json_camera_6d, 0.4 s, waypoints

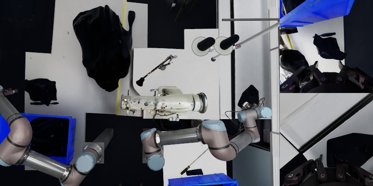R 876 140 1473, 15 4 99, 63 -78 -7, 44. L -980 -24 1382, 45 -22 87, -89 -12 43, 79. Camera 1485, 2 -4 -100
{"right": {"position": [0.876, 0.140, 1.473], "rotation": [-0.765, -0.629, 0.140, 0.627, -0.776, -0.067], "gripper": 0.044}, "left": {"position": [-0.980, -0.024, 1.382], "rotation": [-0.003, 0.968, 0.252, -0.894, -0.116, 0.433], "gripper": 0.079}}

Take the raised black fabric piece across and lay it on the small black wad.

{"right": {"position": [0.876, 0.141, 1.472], "rotation": [-0.764, -0.630, 0.139, 0.628, -0.776, -0.065], "gripper": 0.040}, "left": {"position": [-0.980, -0.024, 1.381], "rotation": [-0.012, 0.968, 0.250, -0.896, -0.122, 0.428], "gripper": 0.080}}
